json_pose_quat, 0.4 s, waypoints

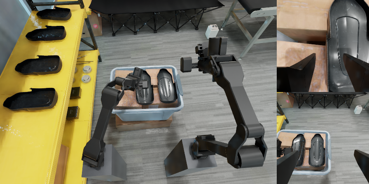R 348 -250 310, 76 -1 -65, 0 -100 1, 86. L 508 43 -107, 47 -3 -88, -2 -100 2, 43. Camera -125 36 860, 52 -1 -86, -7 -100 -3
{"right": {"position": [0.348, -0.250, 0.310], "rotation": [0.005, 0.908, 0.003, 0.419], "gripper": 0.086}, "left": {"position": [0.508, 0.043, -0.107], "rotation": [0.014, 0.970, -0.007, 0.244], "gripper": 0.043}}

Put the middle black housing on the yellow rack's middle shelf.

{"right": {"position": [0.348, -0.250, 0.311]}, "left": {"position": [0.530, 0.043, -0.171], "rotation": [0.015, 0.970, -0.011, 0.244]}}
